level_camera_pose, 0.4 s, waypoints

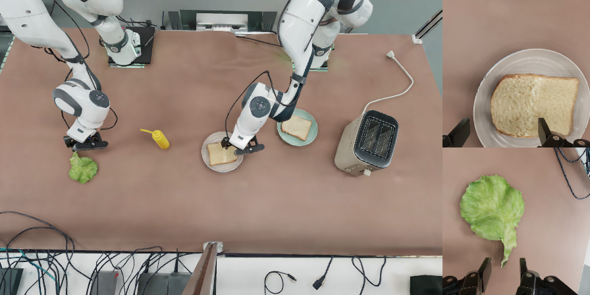R -643 956 306, -61 74 -29, -67 -67 -31, 36. L 64 969 323, -17 98 -5, -94 -18 -28, 81. Camera 1045, 0 95 31, 100 0 0
R339739326439574471433433469036 L516742331483598495406482472081

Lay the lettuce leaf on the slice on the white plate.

R338741326439574471433433469036 L524720332484599495406483472082
